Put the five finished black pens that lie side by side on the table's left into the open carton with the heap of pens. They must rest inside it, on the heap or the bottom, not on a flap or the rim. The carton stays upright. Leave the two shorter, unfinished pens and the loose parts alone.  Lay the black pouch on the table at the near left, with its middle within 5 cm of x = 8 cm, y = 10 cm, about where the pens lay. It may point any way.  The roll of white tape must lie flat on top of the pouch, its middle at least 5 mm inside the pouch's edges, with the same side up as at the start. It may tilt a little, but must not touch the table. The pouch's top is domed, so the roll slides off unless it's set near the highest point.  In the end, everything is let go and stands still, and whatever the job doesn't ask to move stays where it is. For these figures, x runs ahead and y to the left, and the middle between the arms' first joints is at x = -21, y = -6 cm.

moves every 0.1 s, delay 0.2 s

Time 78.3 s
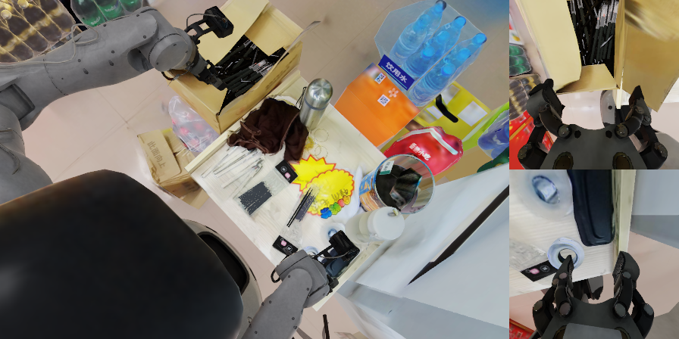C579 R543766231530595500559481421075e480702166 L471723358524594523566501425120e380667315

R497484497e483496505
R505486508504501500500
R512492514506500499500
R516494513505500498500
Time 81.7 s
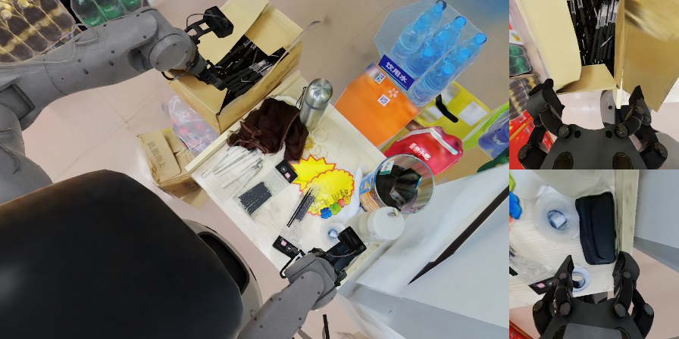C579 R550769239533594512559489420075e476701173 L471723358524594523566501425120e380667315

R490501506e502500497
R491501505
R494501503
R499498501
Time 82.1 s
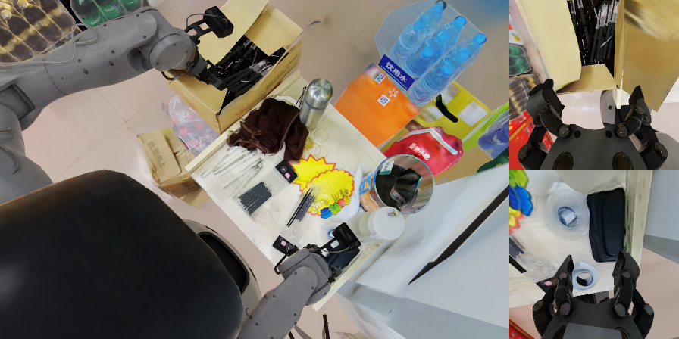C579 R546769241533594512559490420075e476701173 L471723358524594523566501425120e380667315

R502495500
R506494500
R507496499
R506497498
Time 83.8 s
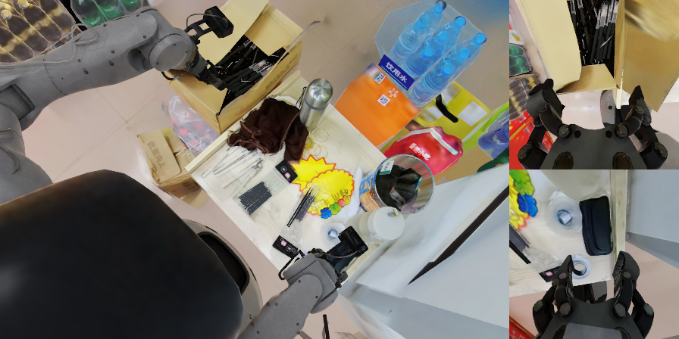C579 R550761238533594512559490420075e476701172 L471723358524594523566501425120e380667315

R503500500e498500505
Re496499505
hold
hold
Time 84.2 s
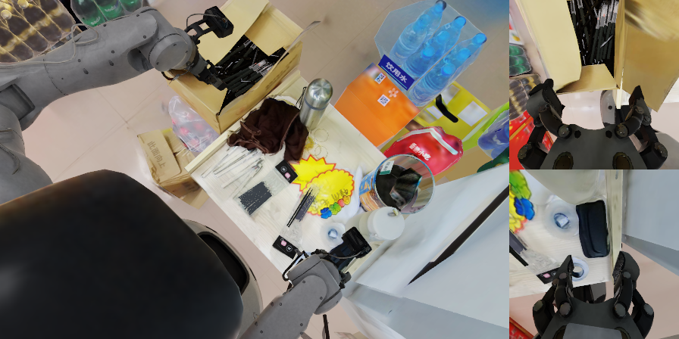C579 R551761237532594512559490420075e477702172 L471723358524594523566501425120e380667315

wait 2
R500504501
R500508501501500499500
R500510501
R498509500
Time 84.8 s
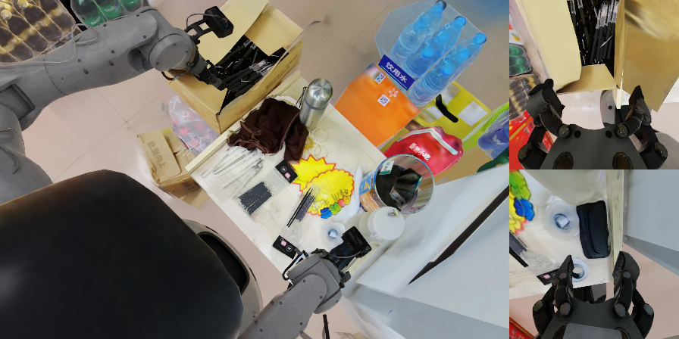C579 R552762238534593513559490420075e476702173 L471723358524594523566501425120e380667315

R498509500
R499509500
R499510500
R499509500
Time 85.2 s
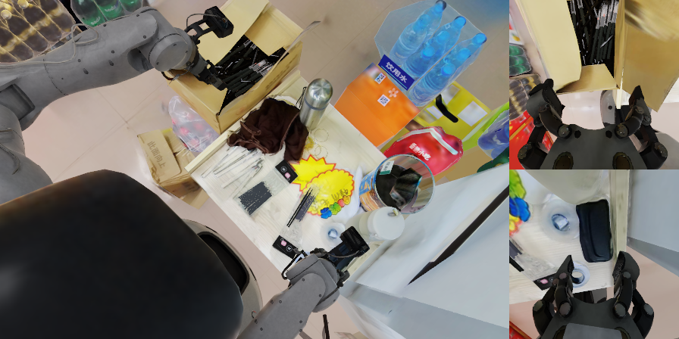C579 R551766238533593513560490420075e476702173 L471723358524594523566501425120e380667315

R499508500
R499506500
R498505500
R498503500
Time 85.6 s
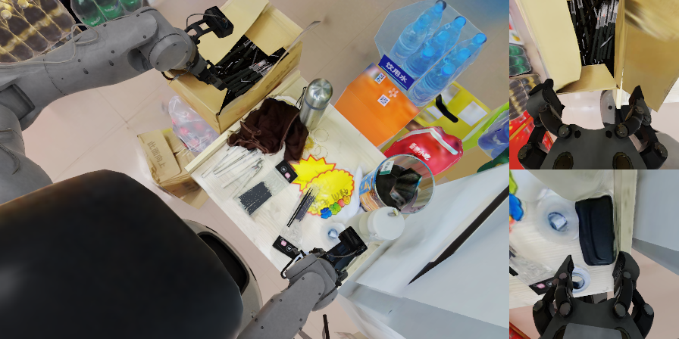C579 R551769238533593513560490420075e476702173 L471723358524594523566501425120e380667315

R495503502
R491503504
R489502505e499500496
R487503506e500500496
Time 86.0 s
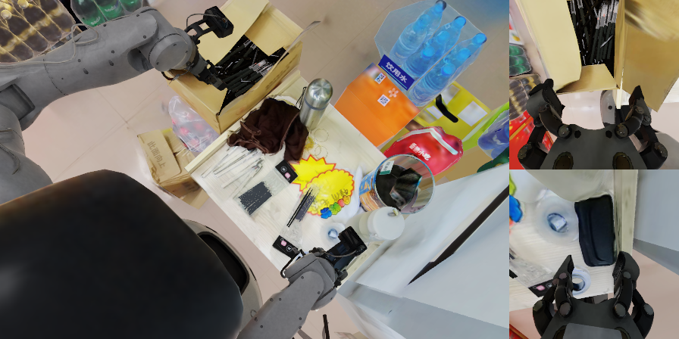C579 R551769239534593513559489420075e476702173 L471723358524594523566501425120e380667315

R488503505
R487503505
R490503502
R495500500
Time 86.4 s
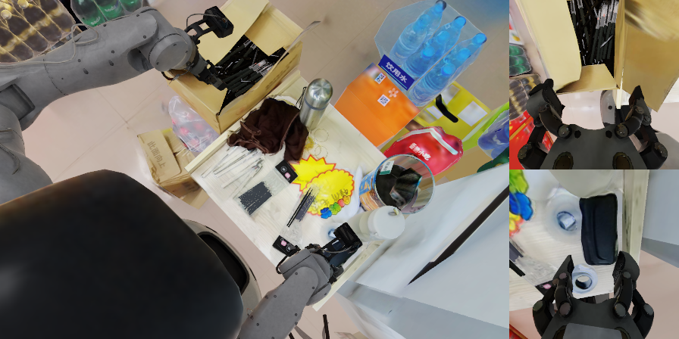C579 R548769241535593513559489420075e476702173 L471723358524594523566501425120e380667315

R498497499
R501497499
R505497499
R506497498
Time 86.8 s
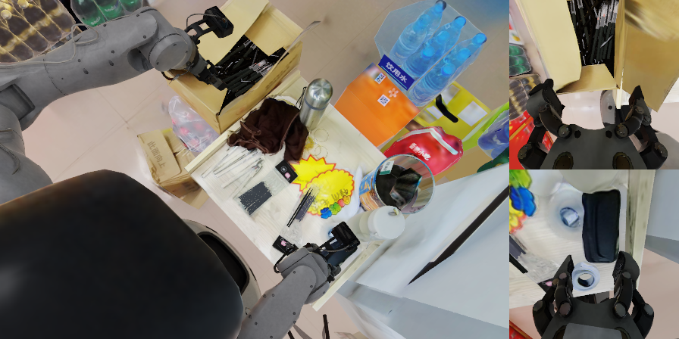C579 R547769241533593513559490420075e476701173 L471723358524594523566501425120e380667315

R503498499
hold
hold
hold
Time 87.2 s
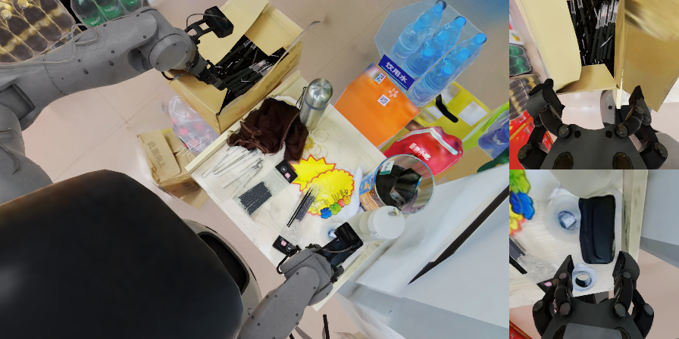C579 R548768241533593513559490420075e477702173 L471723358524594523566501425120e380667315

R503500499501501499500
R505501498
R506502497501502499500
R504504497
R502506498
R500506499
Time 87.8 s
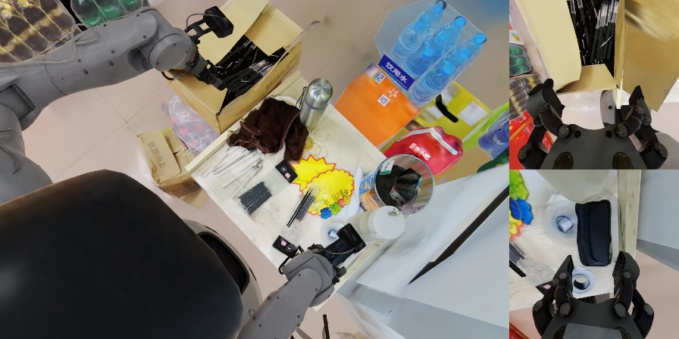C579 R550769240535593514558490419075e477702173 L471723358524594523566501425120e380667315

R500505499
R500504499
R500504499
R500500500
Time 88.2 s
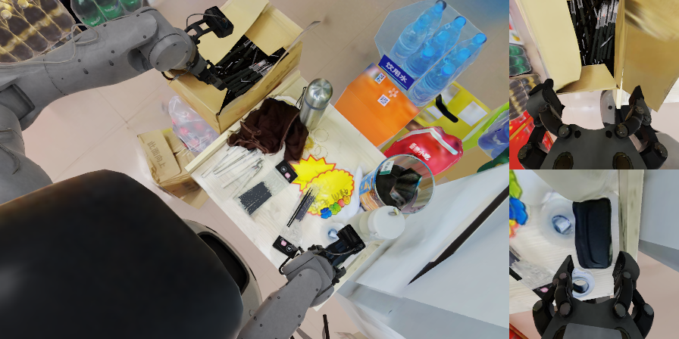C579 R550770240535593514558490419075e477702173 L471723358524594523566501425120e380667315

R500500500
hold
hold
hold
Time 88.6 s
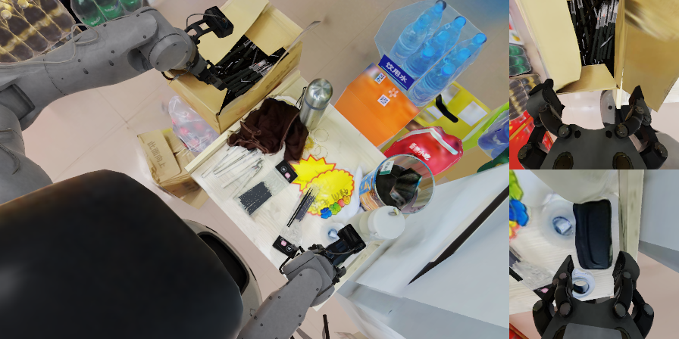C579 R551770241535593514558490419075e477702173 L471723358524594523566501425120e380667315

R499500498500500500460
R499499497500500499460
R498500497500500500474
R499500498500500500475
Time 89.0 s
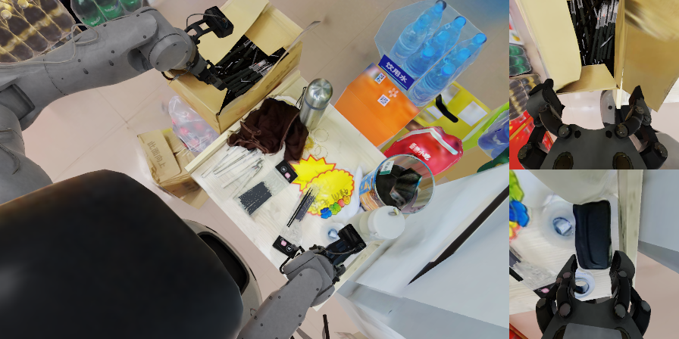C579 R551770240535593514557490419061e477702173 L471723358524594523566501425120e380667315

R499500499500500500475
R499500500500500500475
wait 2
R497485499
R494471498
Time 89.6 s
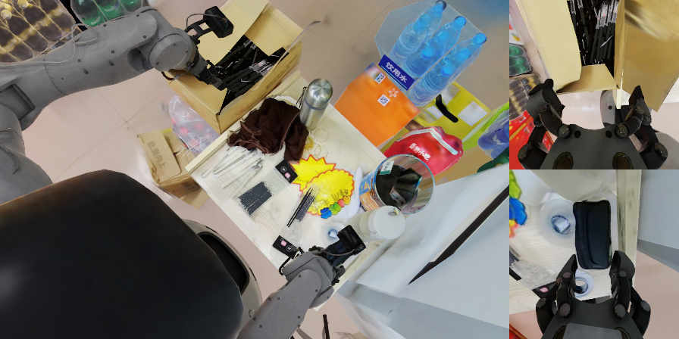C579 R551770240535593514557490419061e476701172 L471723358524594523566501425120e380667315

R487467507501493499490
R479471513501485499490
R477483516500482500490
R479493516500481499490
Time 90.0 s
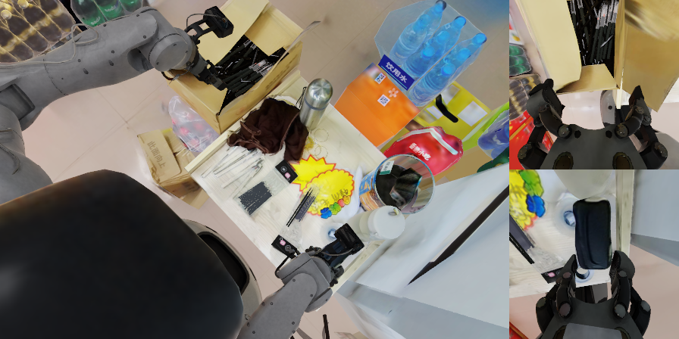C579 R545759242533593517566490425061e475701169 L471723358524594523566501425120e380667315

R479498516500481500490
R479498516500481500490e500499496
R480497517500480499490e500500498
R479497518501481500490
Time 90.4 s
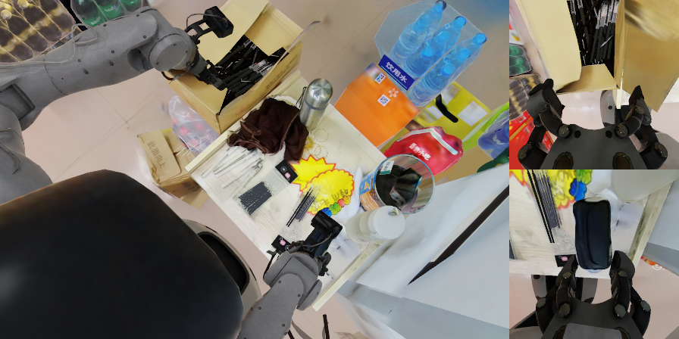C579 R536757248527593525584490446061e476701166 L471723358524594523566501425120e380667315

R479498518501481500490
R480497519500481499490
R479498520500481499490
R477498521500480500490
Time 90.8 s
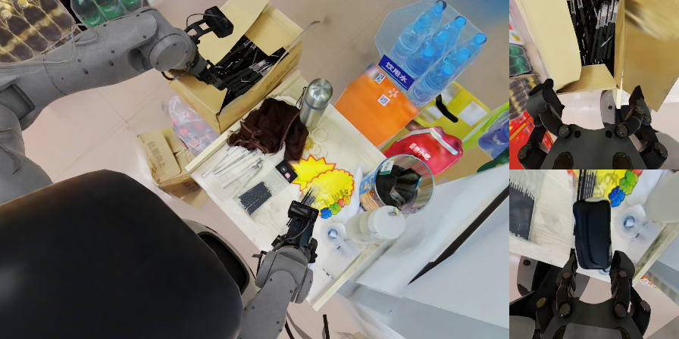C579 R526756255519593532595490472061e478701165 L471723358524594523566501425120e380667315

R476499523500480500490
R475499525501481499490e503503512
R485499516501489500490e497501509
R483499517501491501490
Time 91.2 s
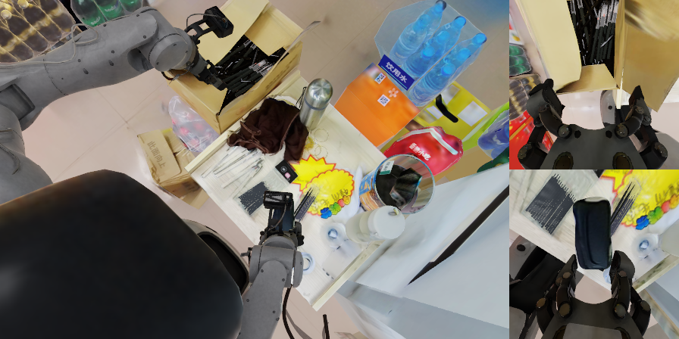C579 R516756264510593536599489501061e482702167 L471723358524594523566501425120e380667315

R478500522500487500490
R479500521500488500490
R480500522501489500490
R477501525501488500490
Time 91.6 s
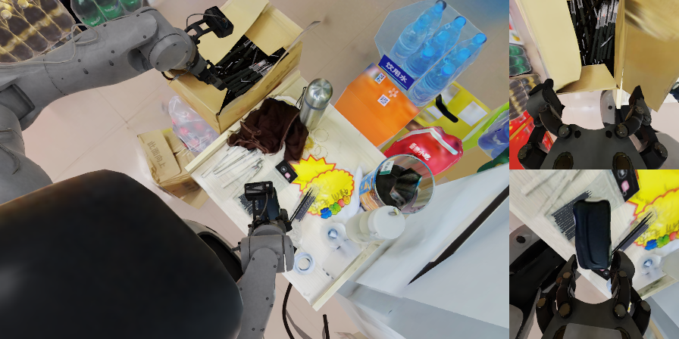C579 R508757271504593537598490516061e482703172 L471723358524594523566501425120e380667315

R473501529501488500490
R484499520501493500490e495499517
R484499519501493500490e495499517
R479501524500491500490
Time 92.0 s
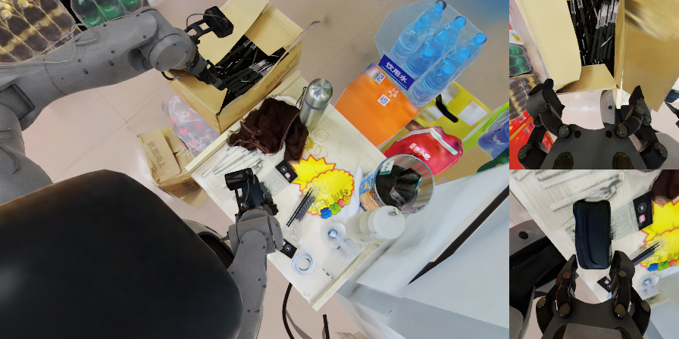C579 R499757279498593537595490530061e483703179 L471723358524594523566501425120e380667315

R474501528500489500490
R483499521501493500490
R485505519501494500490
R484510519500493499490
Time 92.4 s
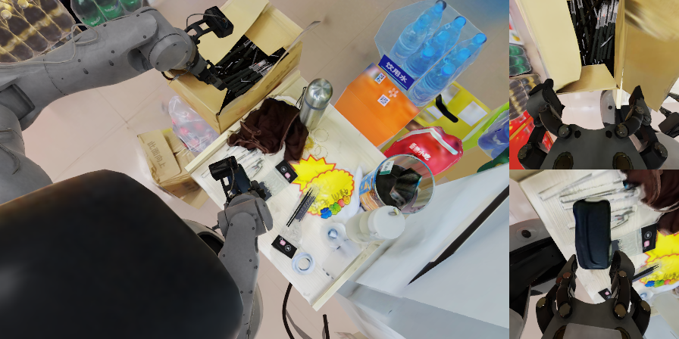C579 R490758288493593537591490541061e483703186 L471723358524594523566501425120e380667315

R483510519500493499490
R486507517501494500490
R491505511501496500490e510500510
R496506507e512501506
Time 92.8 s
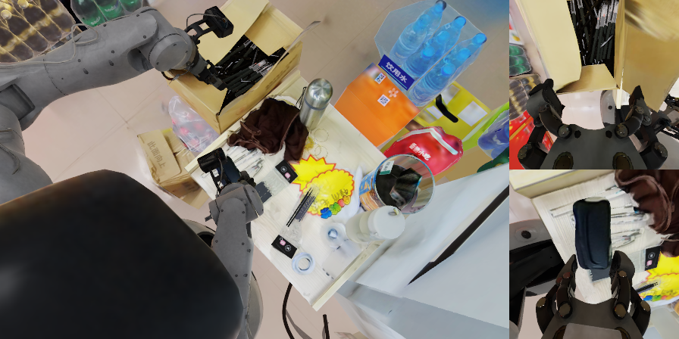C579 R483763294490593536587490549061e484702191 L471723358524594523566501425120e380667315

R500509504
R500509502
R500507502
R500506503
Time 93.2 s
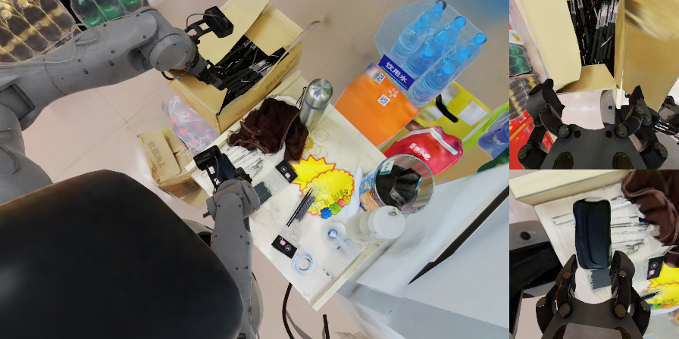C579 R482766295490593536586490550061e487702193 L471723358524594523566501425120e380667315

R500506503
R499505503e510500503
R499504503e511500503
R502502502
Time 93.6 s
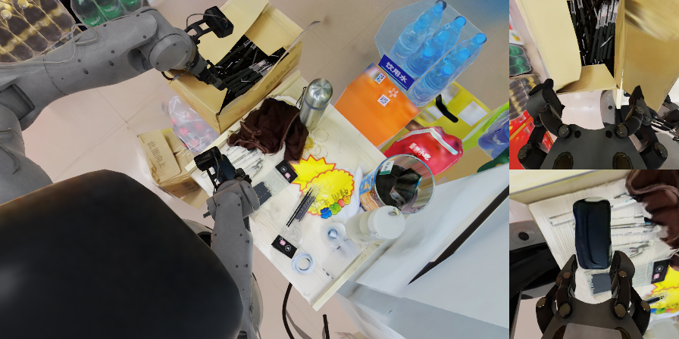C579 R481769296490593536586490550061e488702194 L471723358524594523566501425120e380667315

R502501501
hold
hold
hold
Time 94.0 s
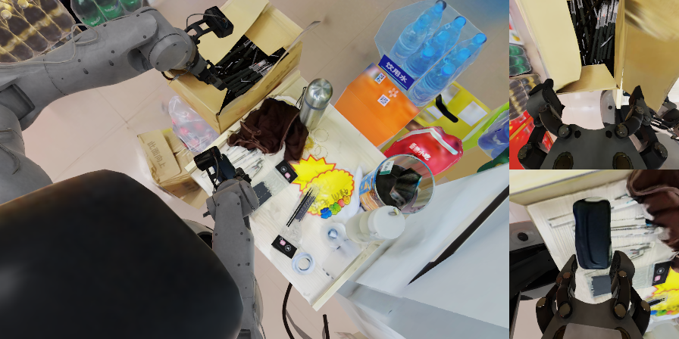C579 R481770296490593536586490550061e490702194 L471723358524594523566501425120e380667315

R500500501500499500520
R500500501500499500520
R500500500500500500516
hold
hold
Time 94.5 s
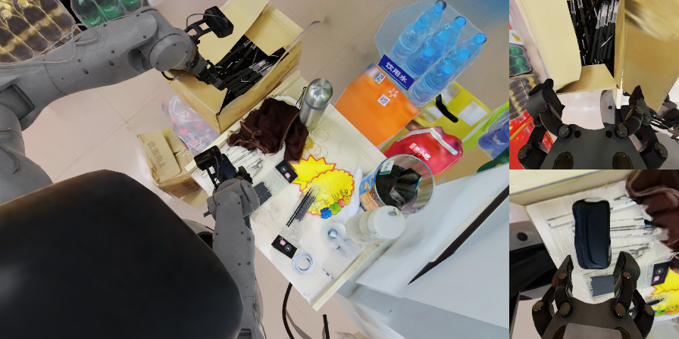C579 R482770297490593536586489550079e490702194 L471723358524594523566501425120e380667315

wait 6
R501487499
R502474498
R512467490
R521467480
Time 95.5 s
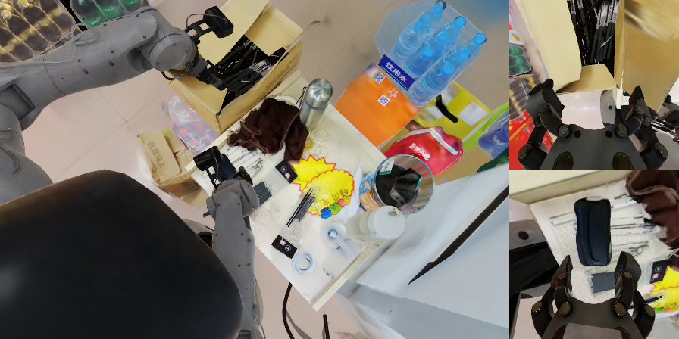C579 R482765296490593536585490551080e490703192 L471723358524594523566501425120e380667315

R527481475
R527493475
R526499473
R526498473
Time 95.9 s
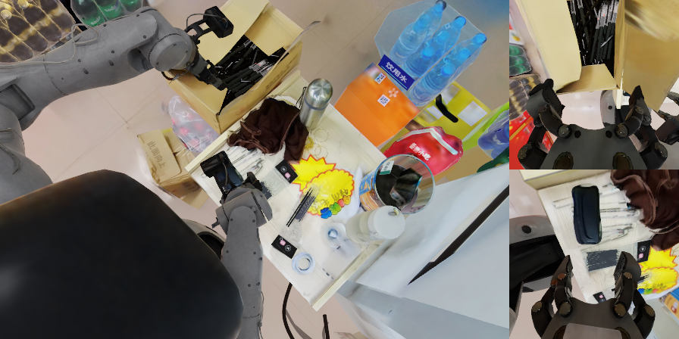C579 R491756287489592537585490551080e491704185 L471723358524594523566501425120e380667315

R527498473
R527499473
R527499473
R526499472500502500500
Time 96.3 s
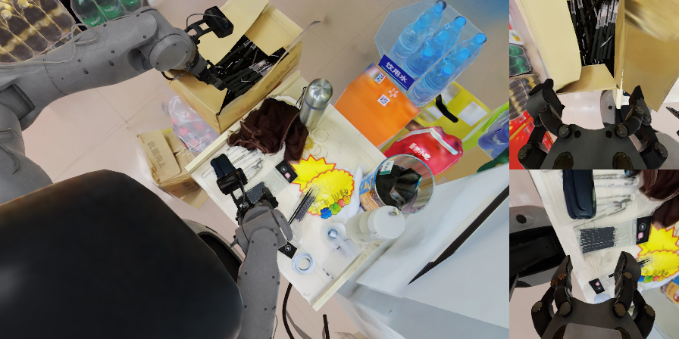C579 R501755277489592537586490551080e496704175 L471723358524594523566501425120e380667315

R526499472e520497473
R524499472500503501500e523495472
R527499470500503501500
R525500471500503501500
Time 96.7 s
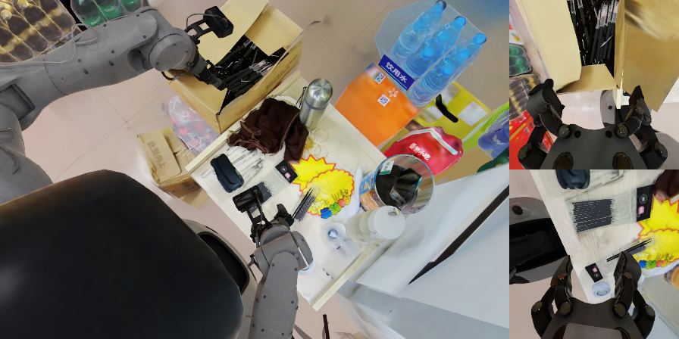C579 R510754266489592537587491549080e501703165 L471723358524594523566501425120e380667315

R523501470500505502500
R522501469500506503500e516487468
R522502469500506503500e518485468
R523505470500505501500
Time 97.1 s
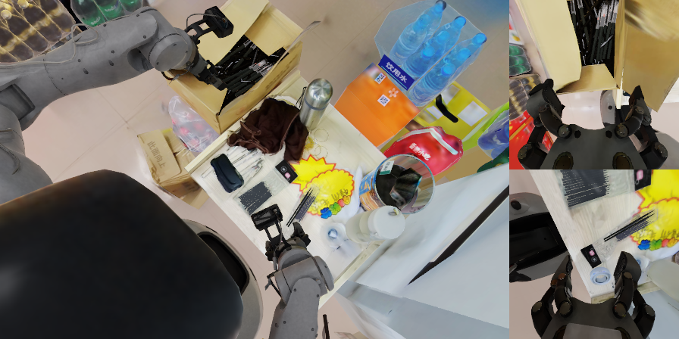C579 R518754255487591539590495543080e506700154 L471723358524594523566501425120e380667315

R519506475500505502500
R515506479500504502500
R513505483500503501500
R510505486499503501500
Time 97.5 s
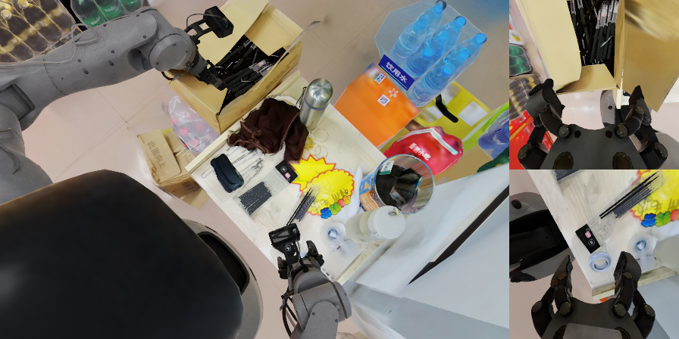C579 R526755245487590541593497537080e509695144 L471723358524594523566501425120e380667315

R509506491
R507507495e508496496
R506507496e508496497
R506506497
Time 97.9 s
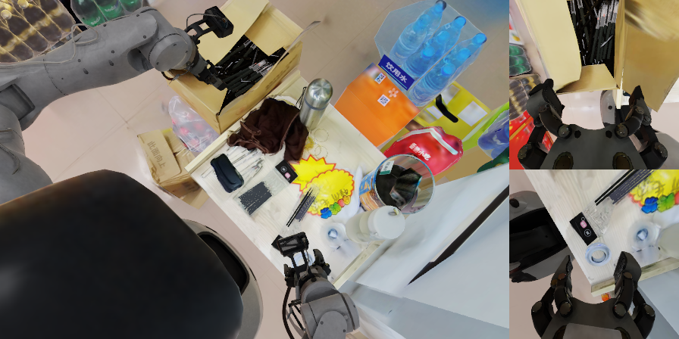C579 R529758241487590541594499534080e510693141 L471723358524594523566501425120e380667315

R506505498500501500500
R506505498
R506505497
R505503498
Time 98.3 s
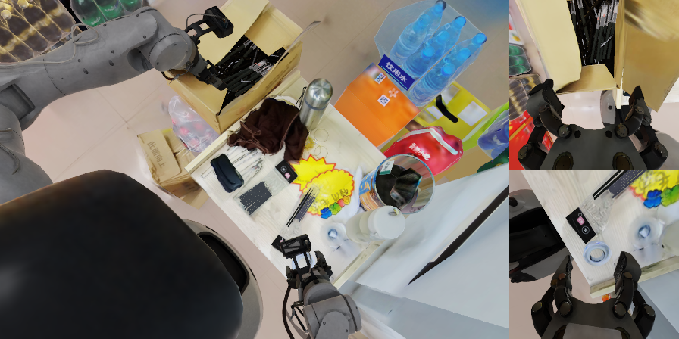C579 R531760240486590541594499534080e512692141 L471723358524594523566501425120e380667315

R503501499
R502500500
R502500500
R502500500
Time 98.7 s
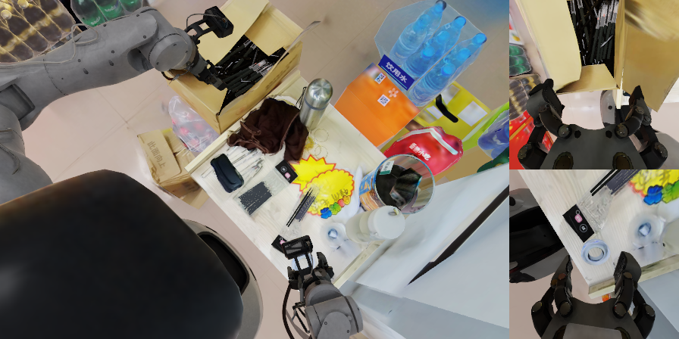C579 R532761240487590541594499534080e512692141 L471723358524594523566501425120e380667315

R502500500
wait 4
R501506500
R501511500
R499508500
R498507500
R498508501
R498509500
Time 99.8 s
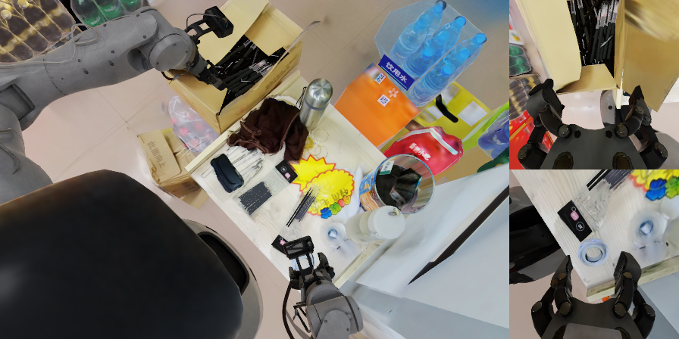C579 R533764240487590541594498533080e512693141 L471723358524594523566501425120e380667315

R498505500e506498500
R499505500e506498499
R499506500
R499507500
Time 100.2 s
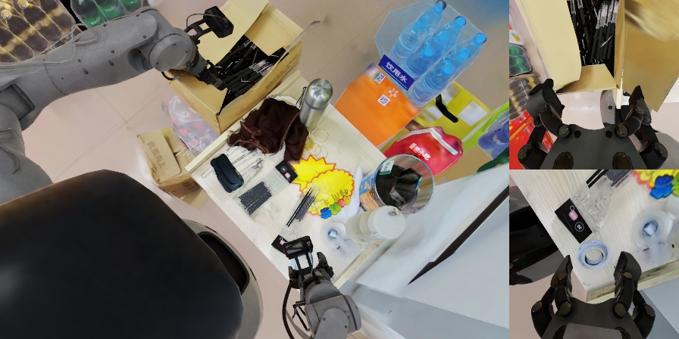C579 R532766240487590541594498534080e513693141 L471723358524594523566501425120e380667315

R499506500
R499504500500500501460
R499501501500500501460
R498500501500500501474
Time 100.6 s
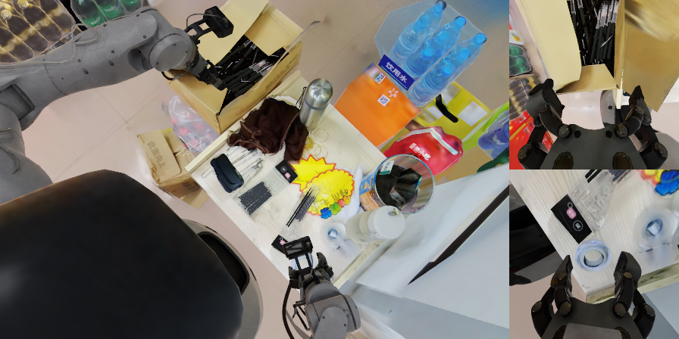C579 R533769239487591540594499534067e513693142 L471723358524594523566501425120e380667315

R498500501500500500478
R498500501501500500478
R498500500501500501478
hold
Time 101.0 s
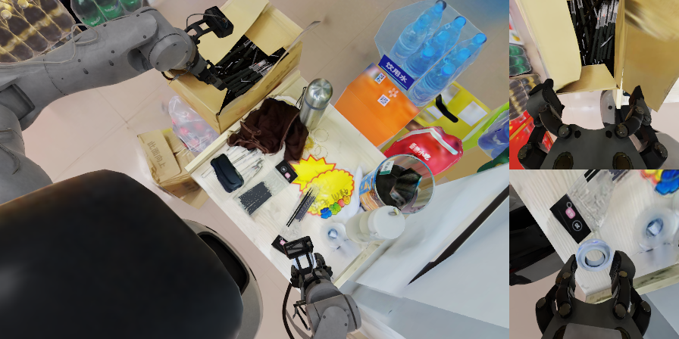C579 R533769240487590541594499534063e513693142 L471723358524594523566501425120e380667315

hold
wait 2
R496486500
R492471501
R486471513
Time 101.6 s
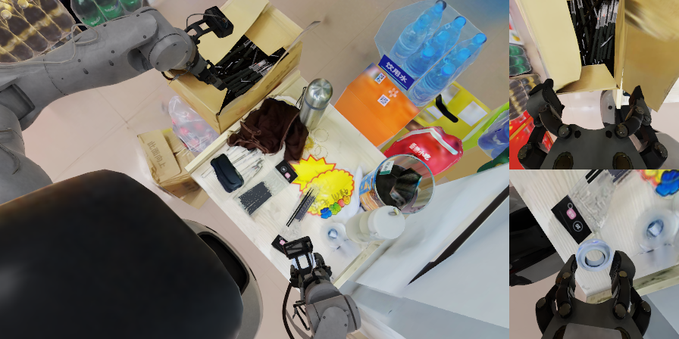C579 R532767239486591540594500533063e513693142 L471723358524594523566501425120e380667315

R480479522
R475482527
R476486531
R477492532
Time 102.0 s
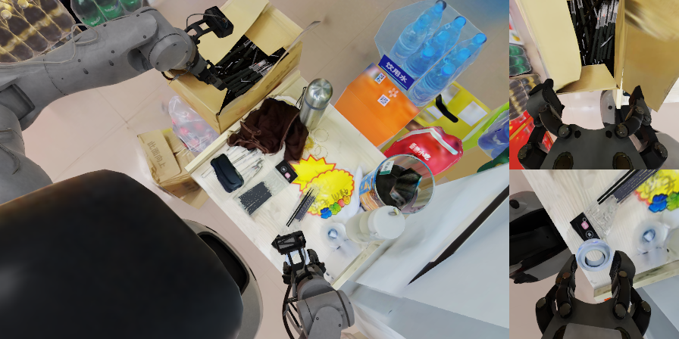C579 R524758245486591540594500533063e511695144 L471723358524594523566501425120e380667315

R475494532
R483495522
R483496523
R482497527
